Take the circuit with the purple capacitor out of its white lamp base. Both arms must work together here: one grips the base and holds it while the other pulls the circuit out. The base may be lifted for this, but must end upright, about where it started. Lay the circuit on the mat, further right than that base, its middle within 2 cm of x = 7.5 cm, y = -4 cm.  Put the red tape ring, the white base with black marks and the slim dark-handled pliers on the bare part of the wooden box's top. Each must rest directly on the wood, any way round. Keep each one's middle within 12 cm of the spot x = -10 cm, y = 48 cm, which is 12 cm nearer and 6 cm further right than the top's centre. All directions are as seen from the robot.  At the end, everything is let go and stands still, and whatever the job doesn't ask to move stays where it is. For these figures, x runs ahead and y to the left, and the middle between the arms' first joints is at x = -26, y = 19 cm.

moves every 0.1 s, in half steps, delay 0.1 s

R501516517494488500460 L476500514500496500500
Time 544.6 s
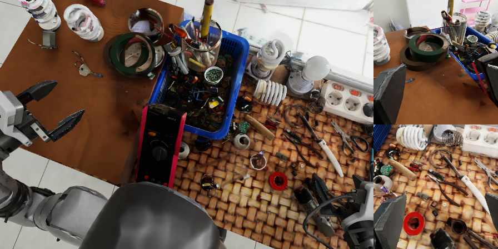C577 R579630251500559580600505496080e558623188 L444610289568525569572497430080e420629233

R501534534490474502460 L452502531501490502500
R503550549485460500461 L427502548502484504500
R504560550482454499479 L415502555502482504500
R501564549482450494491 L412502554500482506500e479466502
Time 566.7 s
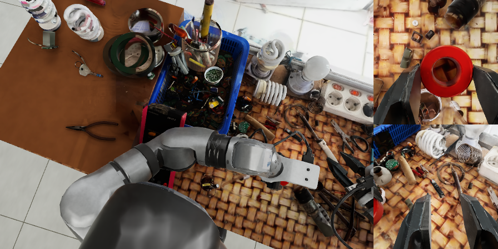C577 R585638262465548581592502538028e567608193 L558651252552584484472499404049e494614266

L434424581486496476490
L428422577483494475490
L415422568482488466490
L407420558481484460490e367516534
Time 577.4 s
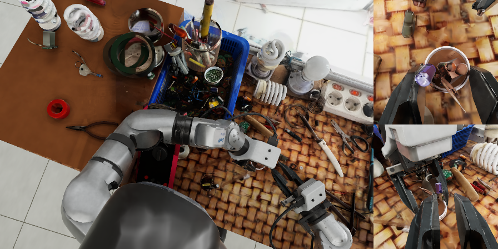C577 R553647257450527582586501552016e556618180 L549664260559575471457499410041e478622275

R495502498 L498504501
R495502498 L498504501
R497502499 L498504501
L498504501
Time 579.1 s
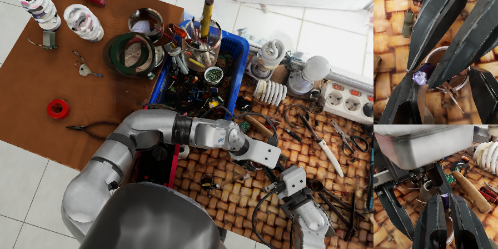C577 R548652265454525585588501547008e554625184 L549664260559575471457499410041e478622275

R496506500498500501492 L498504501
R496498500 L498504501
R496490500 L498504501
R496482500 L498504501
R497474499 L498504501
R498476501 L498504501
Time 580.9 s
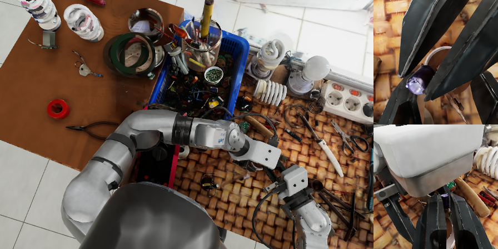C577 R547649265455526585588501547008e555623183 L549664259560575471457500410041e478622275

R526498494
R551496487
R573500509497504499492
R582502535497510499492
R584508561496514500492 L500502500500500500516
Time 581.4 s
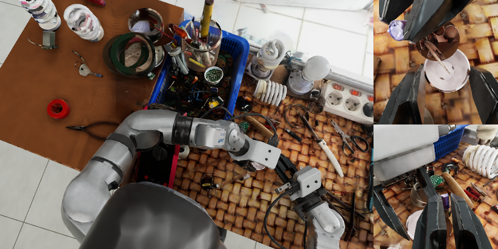C577 R555648266456526586589500546008e557622186 L549664259560575471457500410041e478622275

R585520569491516499492 L500502500500500500516
R567542557489514500492 L506494498498502496510
R553564539489510500492 L518480490499506492500
R528568516491504499492 L503450497499504492500
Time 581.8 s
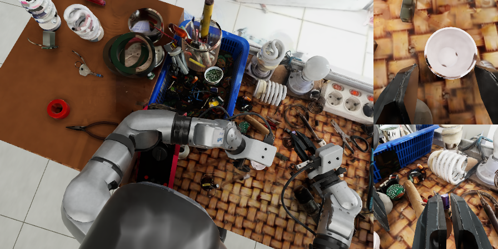C577 R569650278463527589592501538008e561625198 L547666261557578473459498409055e477622275

R512562504492502497492 L486424508500502494500
R501546497494500496492 L469404513496496495500
R498534501 L465398519493490494500
R500518506 L452390535489478489500
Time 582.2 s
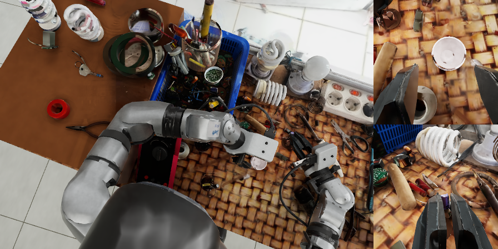C577 R571659279465530589593502536008e559629204 L544654264560576474460499408055e473618279

R501510508 L446382546487472484500
R502506510 L429390558485466478500
R502506510 L419404560483464475500
R500506511 L403420564484462468500
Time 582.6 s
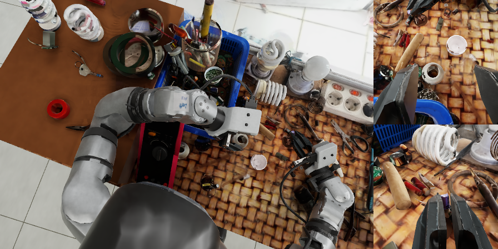C577 R573660280465529589593502536008e559629207 L533637274570568481479495402055e461616281

R500508511 L398426566487462462500
R499506507 L393434566491462463500e362498453
R497506503 L398430562495466461500e373488440
R494506502 L393442551498472475500
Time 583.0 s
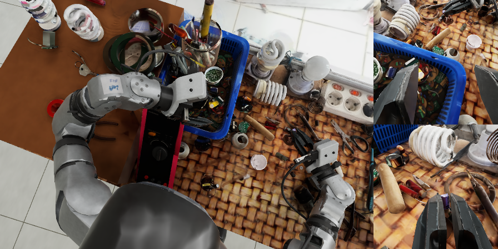C577 R573660281466529589593502536008e559629209 L512628288584555498506488401055e439617275

R494506502 L390450543500474485500
R494506502 L385462541504476498500
R494506502 L385470537503476503500
R496506500 L379474542506474508500
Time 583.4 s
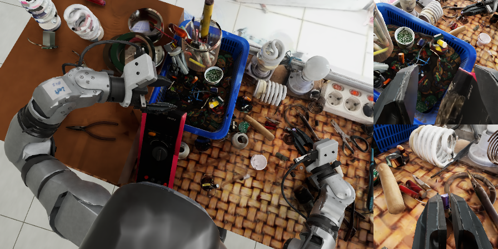C577 R573660282465529589593501536008e559629209 L491624294585552510521484404055e423613263

R497506499 L371476545505472511500
R497504499 L362476544505470511500
R497504499 L357480542505466511500
R497504499 L357480525509460507500
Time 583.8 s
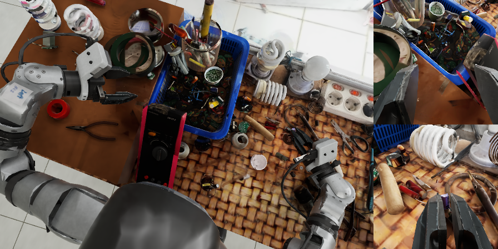C577 R573660282465530589593501537008e559629210 L468623300578558523538485409055e416610253

R499504498 L359482511513456505500
R499504498 L357484494517450504500
R499504498 L352482488519446505500
R499504498 L352484481519446505500
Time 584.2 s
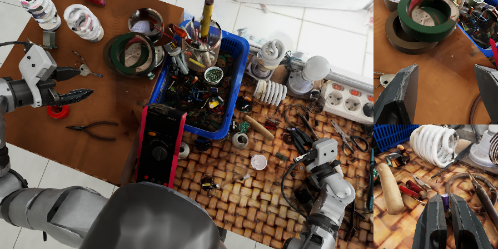C577 R573660282465530589593501537008e559629210 L443622301567558547563489423055e413612241

L353486481518448508500
L374490483514454507500
L394494485510462509500
L440496490505480507500
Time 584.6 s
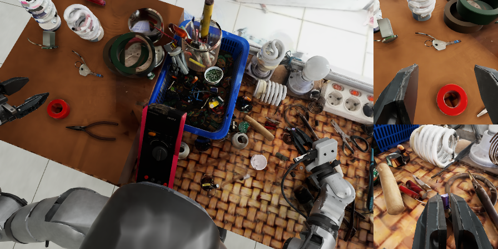C577 R573660282465530589593501537008e559629210 L419620298548552571584497446055e413616230

L472498494500492504500
L492500497
L497502497
hold
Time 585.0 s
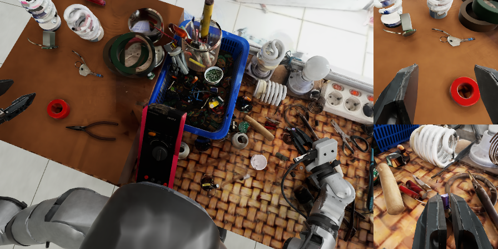C577 R573660282465530589593501537008e559629210 L414620297543551575587499451055e414616229

hold
hold
hold
hold
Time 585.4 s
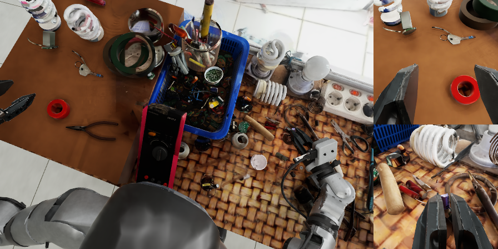C577 R573660282465530589593500537008e559629210 L413620297542552574587499451055e413616228

hold
hold
R500500500500500500524
R500500500500500500524
R503494501503500501517
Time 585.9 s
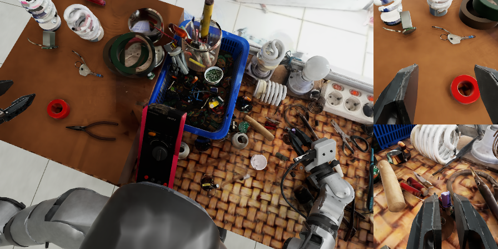C577 R572663281464532587593503537021e559629210 L413620297542553574587499451055e413616228

R509474511509500496500
R509476511509500496500
R508482508508502499500
R504486505
